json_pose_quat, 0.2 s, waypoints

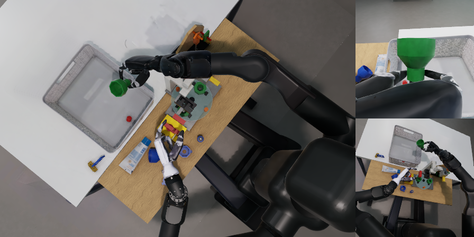R 635 52 236, 5 89 -46, 100 -7 -3, 26, tips -30 95 160, -34 141 175, -32 94 110, -52 98 108, -68 101 103. L 416 77 193, 0 -100 9, 100 0 -1, 58, tips -7 102 161, -6 181 165, 9 105 109, 27 109 111, 48 115 108. Camera 356 140 1351, 6 -8 -99, -81 -59 0
{"right": {"position": [0.635, 0.052, 0.236], "rotation": [0.364, -0.631, -0.577, -0.370], "gripper": 0.026, "thumb": [-0.030, 0.095, 0.160], "index": [-0.034, 0.141, 0.175], "middle": [-0.032, 0.094, 0.110], "ring": [-0.052, 0.098, 0.108], "little": [-0.068, 0.101, 0.103]}, "left": {"position": [0.416, 0.077, 0.193], "rotation": [0.520, 0.475, 0.480, -0.523], "gripper": 0.058, "thumb": [-0.007, 0.102, 0.161], "index": [-0.006, 0.181, 0.165], "middle": [0.009, 0.105, 0.109], "ring": [0.027, 0.109, 0.111], "little": [0.048, 0.115, 0.108]}}

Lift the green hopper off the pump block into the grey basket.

{"right": {"position": [0.637, 0.061, 0.229], "rotation": [0.353, -0.628, -0.591, -0.363], "gripper": 0.000, "index": [-0.034, 0.140, 0.175]}, "left": {"gripper": 0.061, "thumb": [-0.007, 0.103, 0.161], "index": [-0.006, 0.180, 0.165]}}
